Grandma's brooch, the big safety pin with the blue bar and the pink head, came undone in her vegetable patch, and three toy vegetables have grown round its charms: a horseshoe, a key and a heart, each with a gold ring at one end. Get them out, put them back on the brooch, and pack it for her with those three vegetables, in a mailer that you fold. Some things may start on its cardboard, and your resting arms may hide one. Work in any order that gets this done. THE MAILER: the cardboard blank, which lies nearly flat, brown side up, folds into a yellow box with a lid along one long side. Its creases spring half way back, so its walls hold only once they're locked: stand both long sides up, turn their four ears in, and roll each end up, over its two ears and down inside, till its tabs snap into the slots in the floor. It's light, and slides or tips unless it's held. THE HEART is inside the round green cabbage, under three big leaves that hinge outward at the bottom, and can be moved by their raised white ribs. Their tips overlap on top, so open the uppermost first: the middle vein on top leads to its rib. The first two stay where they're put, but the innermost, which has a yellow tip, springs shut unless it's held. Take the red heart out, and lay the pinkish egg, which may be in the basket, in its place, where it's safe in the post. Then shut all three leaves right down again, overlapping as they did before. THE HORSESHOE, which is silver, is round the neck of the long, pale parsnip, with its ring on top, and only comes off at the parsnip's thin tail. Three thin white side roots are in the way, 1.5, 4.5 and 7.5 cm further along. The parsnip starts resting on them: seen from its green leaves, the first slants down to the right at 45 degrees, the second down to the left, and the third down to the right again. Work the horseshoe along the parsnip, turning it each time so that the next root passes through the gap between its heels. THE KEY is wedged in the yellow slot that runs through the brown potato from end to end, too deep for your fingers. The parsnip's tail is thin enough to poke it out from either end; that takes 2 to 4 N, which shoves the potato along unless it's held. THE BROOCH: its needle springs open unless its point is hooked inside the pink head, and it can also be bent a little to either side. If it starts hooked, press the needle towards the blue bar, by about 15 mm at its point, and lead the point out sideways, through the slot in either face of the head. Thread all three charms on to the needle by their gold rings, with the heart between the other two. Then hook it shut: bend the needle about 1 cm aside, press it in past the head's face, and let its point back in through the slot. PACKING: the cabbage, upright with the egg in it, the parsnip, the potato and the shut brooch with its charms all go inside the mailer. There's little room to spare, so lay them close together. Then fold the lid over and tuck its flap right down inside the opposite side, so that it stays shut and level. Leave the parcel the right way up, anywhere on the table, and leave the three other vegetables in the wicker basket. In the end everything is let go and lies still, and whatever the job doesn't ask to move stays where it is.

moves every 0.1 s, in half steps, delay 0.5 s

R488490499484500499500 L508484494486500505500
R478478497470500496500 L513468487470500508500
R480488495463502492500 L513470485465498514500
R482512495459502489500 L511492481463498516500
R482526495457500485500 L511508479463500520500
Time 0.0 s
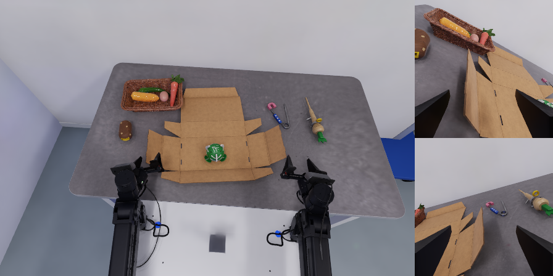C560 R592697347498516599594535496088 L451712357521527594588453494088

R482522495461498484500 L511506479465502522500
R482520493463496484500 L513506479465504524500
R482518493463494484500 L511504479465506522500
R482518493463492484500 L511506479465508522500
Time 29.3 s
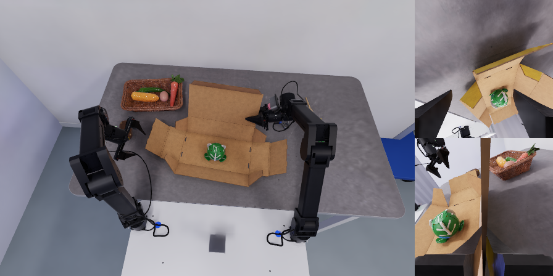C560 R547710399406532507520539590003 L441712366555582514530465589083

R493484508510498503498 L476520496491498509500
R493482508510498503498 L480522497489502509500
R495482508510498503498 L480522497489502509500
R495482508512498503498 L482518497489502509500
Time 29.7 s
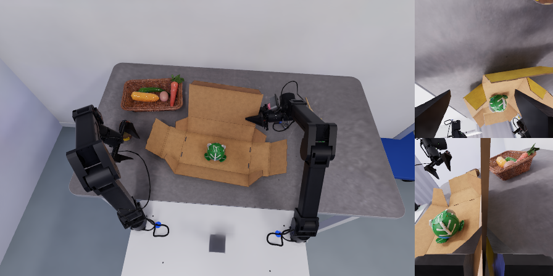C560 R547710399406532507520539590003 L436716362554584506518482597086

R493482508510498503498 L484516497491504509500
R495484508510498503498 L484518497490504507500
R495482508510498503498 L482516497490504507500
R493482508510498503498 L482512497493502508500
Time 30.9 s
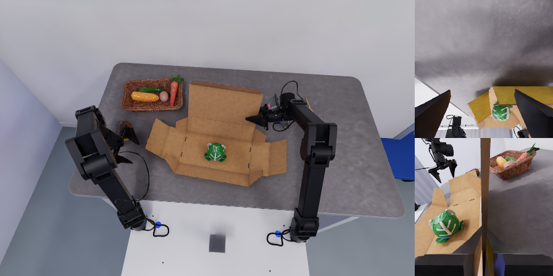C560 R547710399406532507520539590003 L434724360555583493517497599086

R495484508510498503498 L484502497500502508500
R495482508510498503498 L484502497501502510500
R495482508510498503498 L484502499501502510500
R495484508510498503498 L484502499501502510500
R495484508510498503498 L484502497500502508500
R495484508510498503498 L484502497500502508500
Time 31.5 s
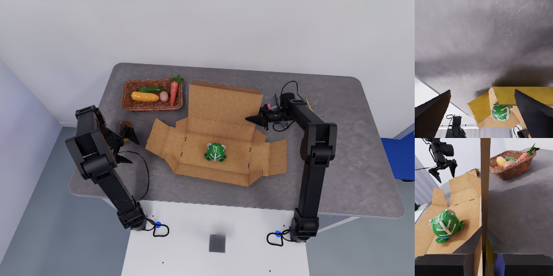C560 R547710399406533507520539590003 L434724360556583493516498599086

R495484508510498503498 L486502499500502508500
R495484508510498503498 L486502499501502510500
R496486506508498503498 L486502499500502508500
R498488504504498504498 L484502497500502508500
R500490502 L484502497500502508500
R500494500 L484502499500502508500
L486502499499502508500
L486502497499502508500
L486502497501502510500
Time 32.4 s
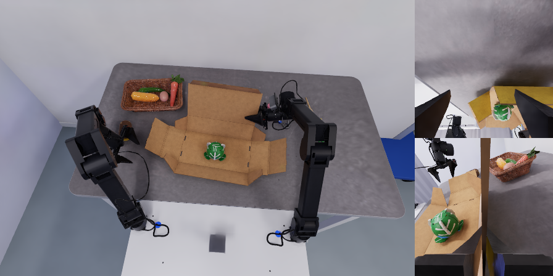C560 R546709400406533508520535591003 L434724360555583493517498599086

R500496498 L484502499501502510500
R498496496 L484502499501502510500
R498496498 L484502499500502508500
R498496498 L484502499500502508500
R498494498 L484502499501502510500
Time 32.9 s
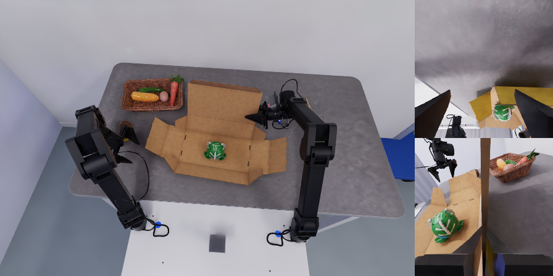C560 R546709401406533508520534592003 L434724360556583492517498599086

R498494498 L484502499501502510500
R498496498 L486528499498502498500
R498498498 L486554499497504488500
R498500498 L488570501497504480500
R498502498 L488570503499506480500
L506550498499506488500
L522530493502506498500
L534516492502504500500
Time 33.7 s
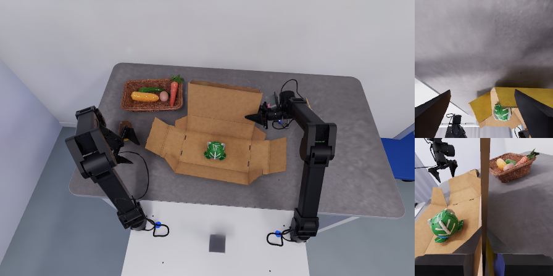C560 R546709401406533508520534592003 L434728360560579491516500599086

L534514494502502500500
R498496498 L528482494
R498496498 L522450497503502510500
R498496498 L510458497501500510500
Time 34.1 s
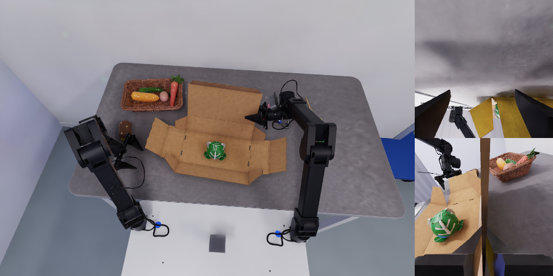C560 R546710401406533508520534592003 L437737359569571488517500598086

R498494498 L520462493499500512500
R498494498 L529458490501500516500
R498494498 L522466493501500514500
R498494498 L532480492499500514500
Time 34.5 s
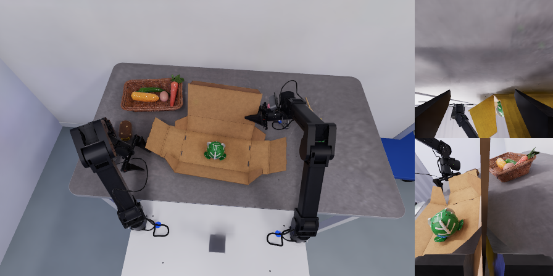C560 R546710401406533508520534592003 L445736358571569488519497598086

R498494498 L547488489501500516500
R498494498 L532490496503500514500
R498494498 L518518497514492507500
R500494498 L518544495528488502500
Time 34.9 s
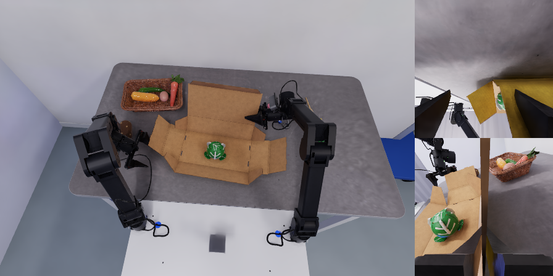C560 R546710401406533508520534592003 L451727358568573490519496598086

R500496498 L522546501534480500500
L519540509534472500500
L515532515528464498500
L513526517524460499500
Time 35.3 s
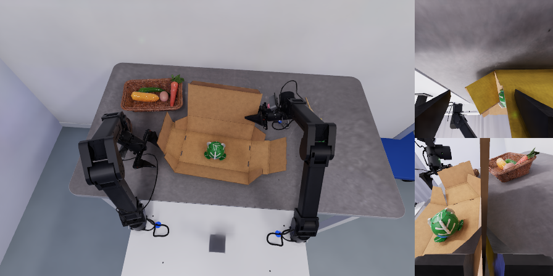C560 R546710401406532508519534592002 L459724355565576490518497598086

L509514523514456503500
L506502528506454508500
L504498528501450510500
L502498528499448510500
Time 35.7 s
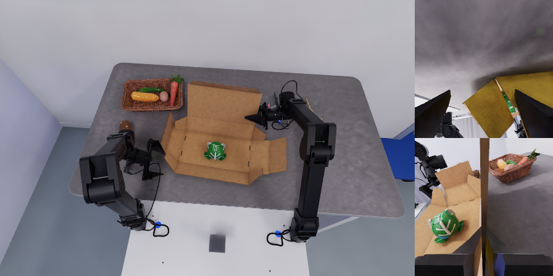C560 R546710400405531507519535592003 L465732353567573511505481598086

L502498526499448508500
L502496528500448508500
L498482538497456518500
L493470551492462527500
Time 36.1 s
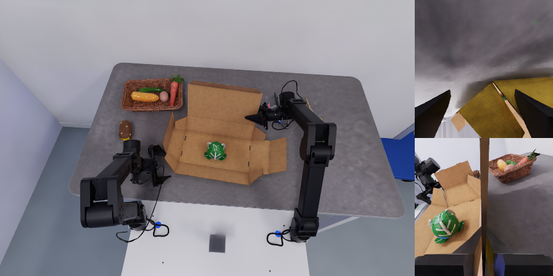C560 R546709400405531507519535592003 L469735353563572530480478595086

L493462553490468531500
R494500498 L495458546490470531500
R494504498 L499456544492470529494
R494506498 L505454546494472526494
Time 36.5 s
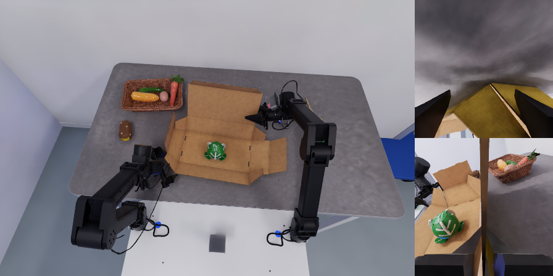C560 R546709400405531507519535592003 L472736354550576541457481588086

R494508496 L509452550496472524490
R494508496 L509454548496474526493
R491504481506500496498 L507460544506490528500
R490500469516500493498 L504464538516506529500
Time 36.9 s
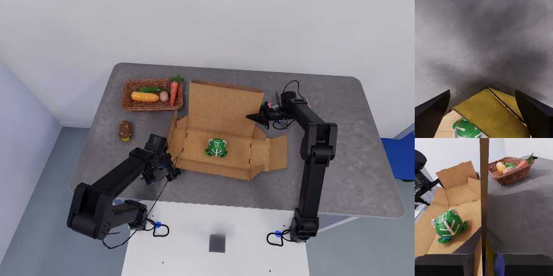C560 R547708401405530509519534592003 L470733358527590534448484584086

R491502477512500493498 L500472532517508519500
R491502483512500493498 L500476530515510519500
R493500480512500493498 L502474530515510519500
R493500478512502493498 L504474532517512519500
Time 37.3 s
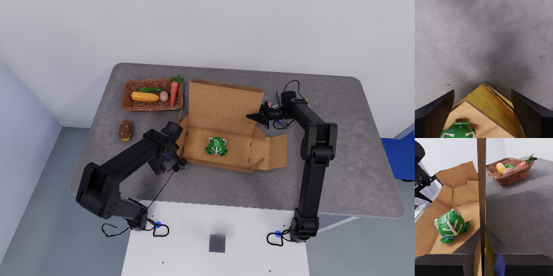C560 R547708401405529509519533593003 L471728361506597525440483578075

R495500486508502496498 L502476530517508513500
R495500490506502496498 L500478528515506513510
R495500490506500496498 L500478528515506513510
R495498486506500496498 L500476528515508515506
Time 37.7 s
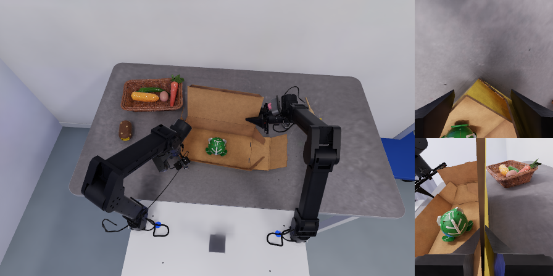C560 R546707396405530511519524595003 L472726362495596527448475582075

R495498486508502496498 L500476528515508517500
R495498488508502496498 L498476528515506515500
R496498494506500496498 L496480528515502509500
L496482526514500505500
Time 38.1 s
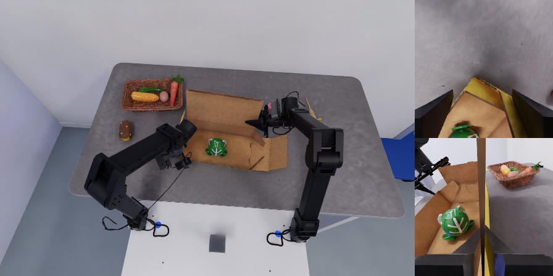C560 R545707392405530513519519596003 L473724364489595529456469584081

L496482526514500505500
L496482526514500503500
L496482526514500503500
L496482526514498503500
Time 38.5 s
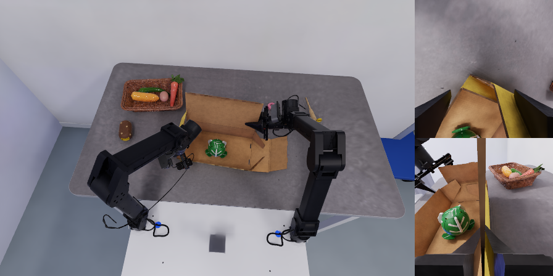C560 R545707390406530514519515597003 L473723364484594531463465586084

L496482526514498503500
L496482526514498503500
L496482526514498503500
L498482526514498503500
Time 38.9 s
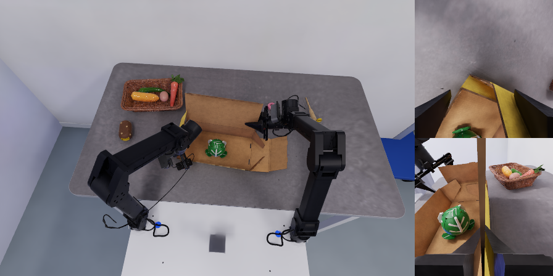C560 R545707390406530514519515597003 L473723364483594531464465586085

L498482526514498503500
L497486520510498501500
L497488518510498501500
L497488518510498501500
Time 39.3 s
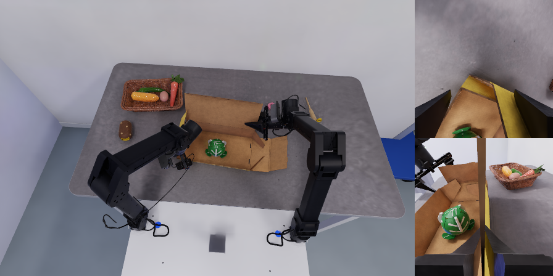C560 R545706390406531514519514597003 L473723364483593531464465586085

L497488518510498501500
L497488518510498501500
L497488518510498501500
L497490512506500502500
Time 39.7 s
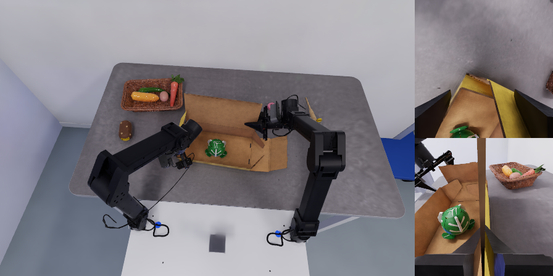C560 R544706390406531514519514597003 L473722365483593533464463586085

L496494506
L496496504
L496496504
L496496504
L496496504
L496496504
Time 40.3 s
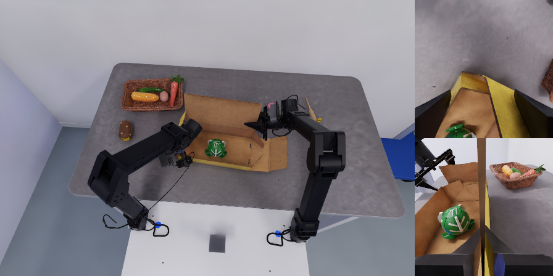C560 R544706390406531514519514597003 L473722367483592536464460584085

L496496502
L498498502
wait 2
R500502504 L504496502504512502500
R502502506 L510494501506526504500
R502502504 L518494499508534503494
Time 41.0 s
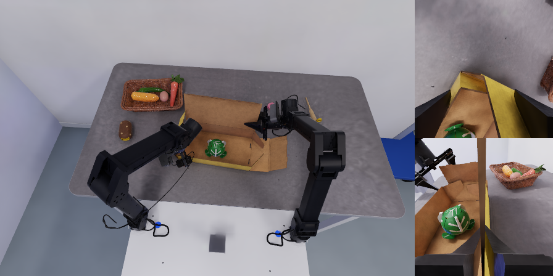C560 R544706390406531514519514597003 L473721367483592536464460584085

R502502504 L522498499506538504494
L532496496506538502500
L544494493506536502504
L550504491494536498500
R498502500 L550516491482534495500
L543524487470530494496
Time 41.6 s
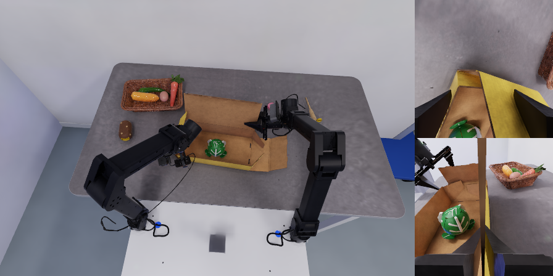C560 R544706390406532514519515597003 L475719368486589543477455586082

L537528486464526494495
L527534482460520497495
L521536481456514499500
L508528473456518501500
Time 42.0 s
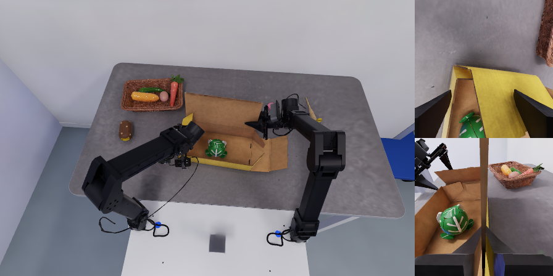C560 R545706390406532514520515597003 L480718369492588547497452588083

L496518468456522503500
L488512465462530504500
L484512465468534506500
L482510467476538505506
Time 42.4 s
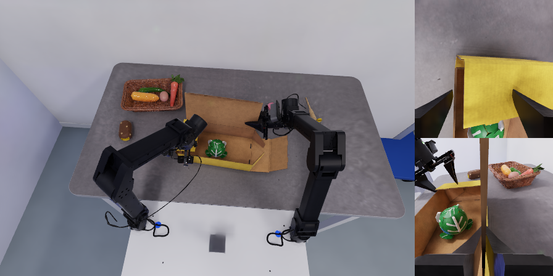C560 R545706391406532514520514597003 L486722369498595531507469595079

L480510471484542505506
L478510473488544503507
L478510475488544503500
L481510479490542503500
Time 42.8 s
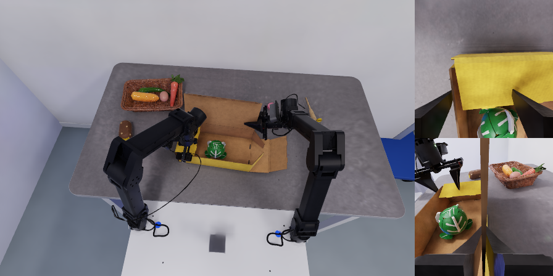C560 R544707390406532514519515597003 L486724367499599512521488597078

L483512483490542505500
L485510487490544503500
L485510491490544503500
L486510493490544503500
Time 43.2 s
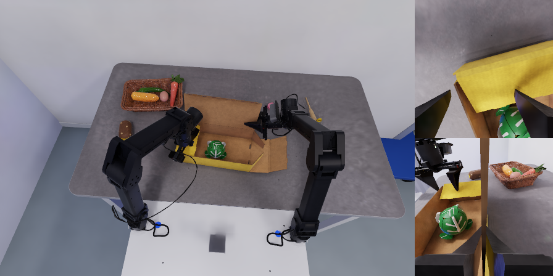C560 R544707390406532513519515597003 L483725366499600508545493589085

L486510495490544505500
L488508497492544502500
L488508497492542502500
L492506499492542502500
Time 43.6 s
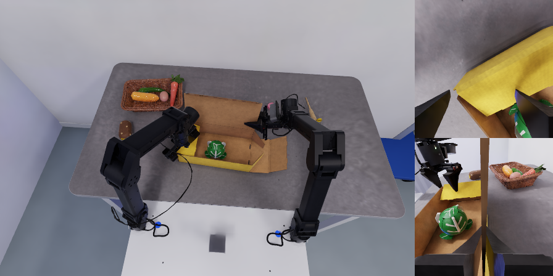C560 R544706390406531513519515597003 L481725366499600508567495574086

L494508502492544502500
L498508504492544502490
L502508506492544502490
L504508508492542502489
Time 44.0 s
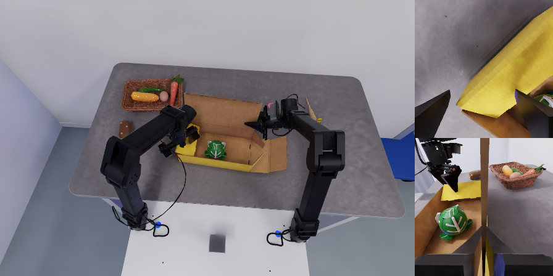C560 R544706390406531513519515597003 L479725367499600507584497554086

L502510508492542502494
L506510508492542502492
L509510509492542502494
L515512509494544502479
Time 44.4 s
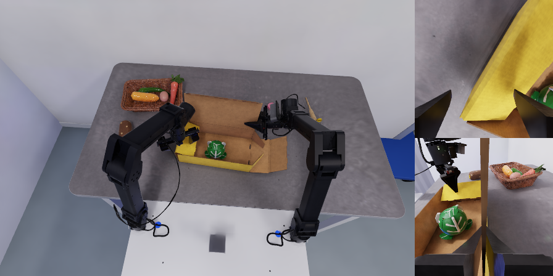C560 R544706390406531513519515597003 L478725370500600506595498530081

L521514511494544500482
L512524505496528502480
L504532498496512502489
L498526494496502502494
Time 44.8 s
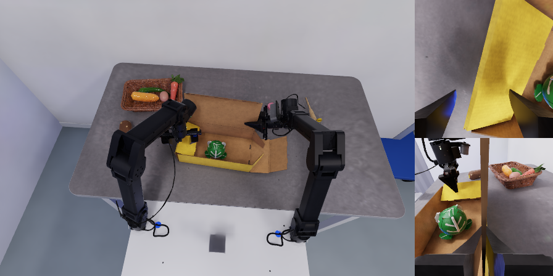C560 R544707390406532514519515597003 L479726373499600505600501504069

L496526494496500500490
L494526492496500500491
L492528493494500500495
L496522492
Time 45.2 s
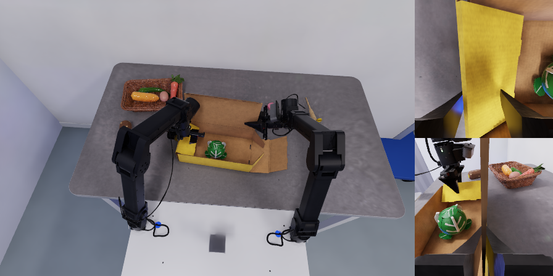C560 R545707390406532514519514597003 L482728375500600504598501482044

L493520490494500500485
L491520491496500500485
L487522491494498500492
L491520491
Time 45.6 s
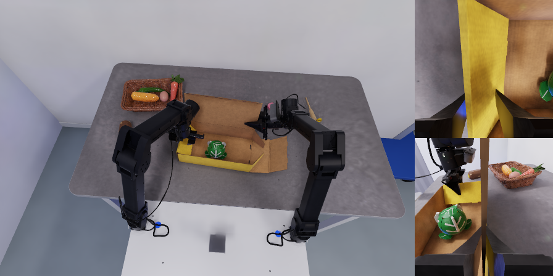C560 R545707390406532514519514597003 L482731376499600504598501482033

L491516491494500500481
L493512490494500500481
L495512488494500500488
L499512488494500500492
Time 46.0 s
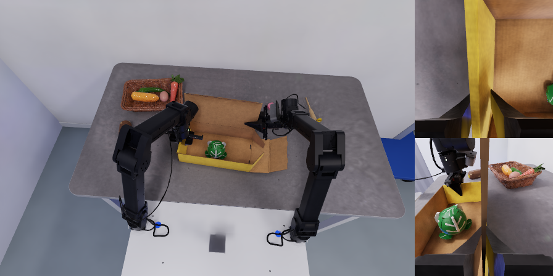C560 R545707390406532514519514597003 L480733376499600504598502482019

L499512488494500500492
L499510488494500500492
L499510488
L499512488
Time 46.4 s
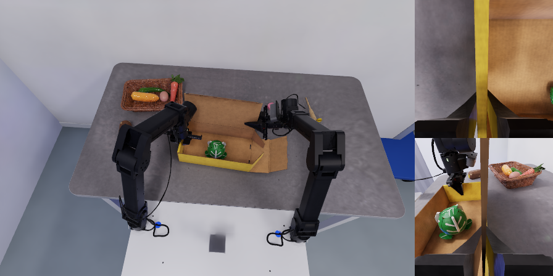C560 R545707390406532514519514597003 L480734376500600504598501482009

L499512488
L499510488
L499510488
L499510488
L499510488
L497512488
L499510488
L499510490
L499510490
L499510490
L499510490
L499510490
L499508490
L499510490
L499510490
L499508490
L499510490
R500500500500500500514 L500510492
R498500500500500500514 L500508492
R500504500500502498511 L499508490
R504514506499506490500 L500510492
R506516508497506490500 L500508492
R506518508497506490500 L500508492
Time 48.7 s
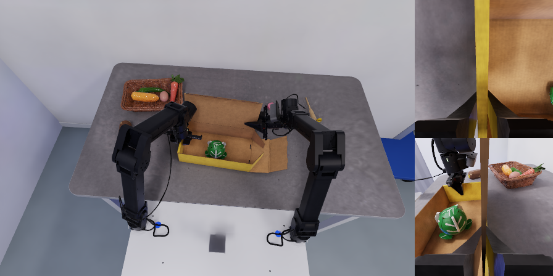C560 R544706390406531514519515597004 L480734376500600504598501482008

R506520508497506490500 L500510492
R534512504497506490500 L500508492
R564504498499506490500 L500508492
R582502495497506490500 L500508492
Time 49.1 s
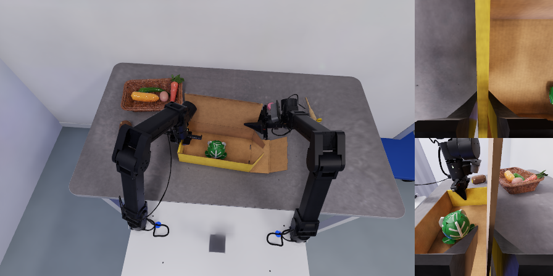C560 R544704389405527512516515598016 L480734376500600504598501482008

R579510485493504484500 L500510492
R574512473491502483500 L500508492
R568516470491500481500 L500508492
R563530456488500471500 L500508492
R558540440486500461500 L500508492
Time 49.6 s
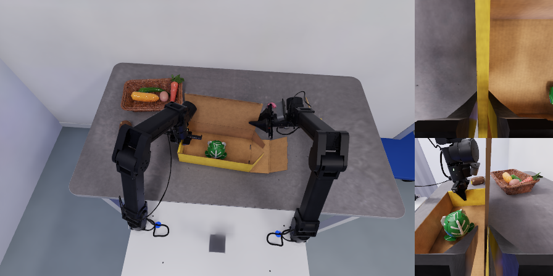C560 R553701390405527514518514597016 L480734376500600504598501482008

R547536445486500463500 L500510492
R549534445490498461494 L500510492
R554538437491496458494 L500508492
R553534443492496460500 L498508492
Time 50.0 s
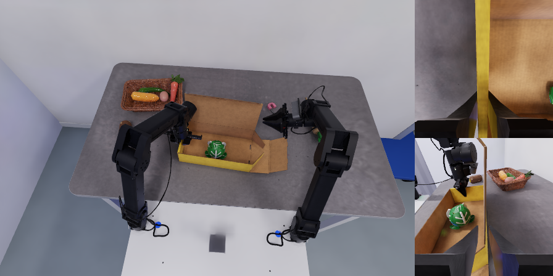C560 R563699387406530516521515597016 L480734376500600504598501482008

R552534441492496460500 L500508492
R558536434491494458500 L500510492
R553532443492494462500 L500508492
R554530440494496462500 L500508492
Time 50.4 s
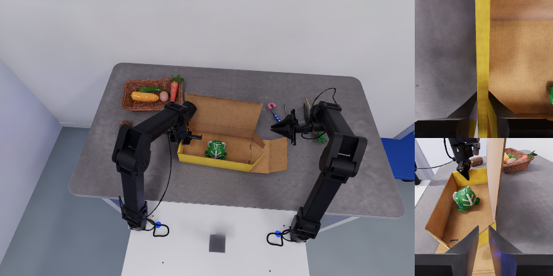C560 R571701379412545516525515596012 L480734376500600504598501482008

R558532432498496460500 L500510492
R553528445498496464500 L500508492
R551528449494494464490 L500508492
R551530447492492464490 L500508492
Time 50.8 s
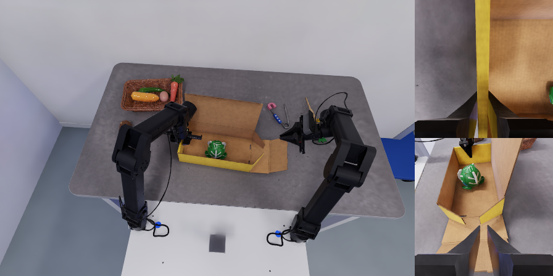C560 R579704370422561516527510596010 L480734376500600504598501482008

R551528447490494467500 L500510492
R537536456490494473500 L500510492
R528540466489494479500 L500508492
R524540474491494481500 L498508492
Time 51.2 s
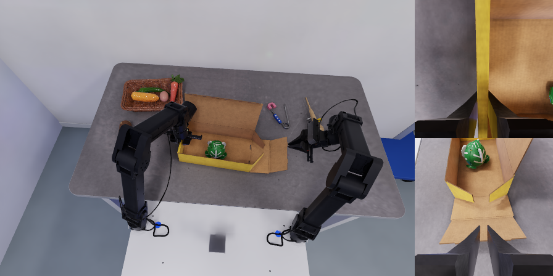C560 R586707362433572517527503596006 L480734376500600504598501482008

R523534477491494483500 L500508492
R523532477491496485500 L500510492
R521528477491496485500 L500510492
R521528477491496485500 L500508492
